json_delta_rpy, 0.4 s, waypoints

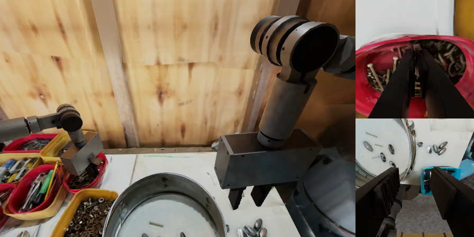R 450 -136 300, 1 1 -100, 12 -99 -1, 41. L 697 353 64, 0 1 -100, -97 25 1, 6. Base. Camera 253 2 638, 82 1 -57, 0 -100 -1

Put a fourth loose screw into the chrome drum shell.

{"right": {"position": {"x": 0.0, "y": 0.0, "z": 0.1}, "rotation": {"roll": 0.0, "pitch": 0.0, "yaw": -0.1}}, "left": {"position": {"x": -25.3, "y": -27.0, "z": 91.8}, "rotation": {"roll": 0.0, "pitch": 0.1, "yaw": -12.2}, "grip": 0.00}}
